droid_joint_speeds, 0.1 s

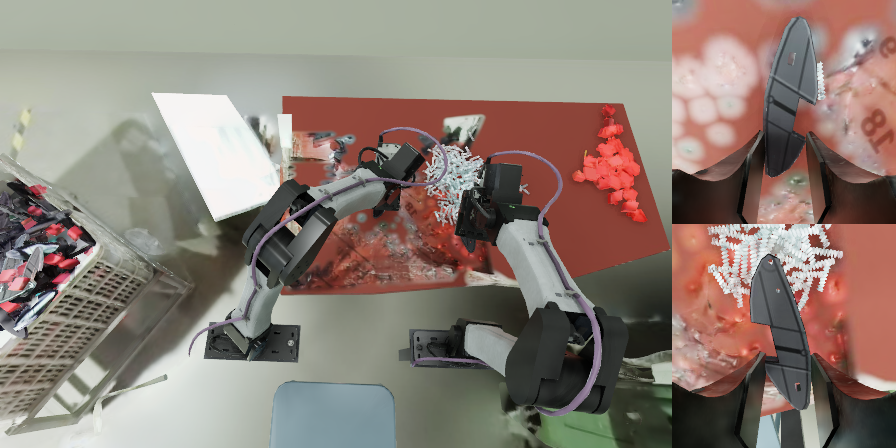R joints -5 75 43 -32 5 5, 264 -262 73, 43 -11 -90, -19 -98 3, 36. L joints -42 121 83 -28 -15 -35, 354 -62 20, 46 -8 -88, -9 -99 5, 33. Camera -40 32 854, 37 2 -93, 4 -100 -1

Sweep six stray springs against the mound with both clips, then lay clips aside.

[-0.35, 0.01, 0.00, 0.02, -0.07, -0.16, 1.00, -0.08, 0.11, 0.17, -0.05, 0.00, -0.06, 1.00]
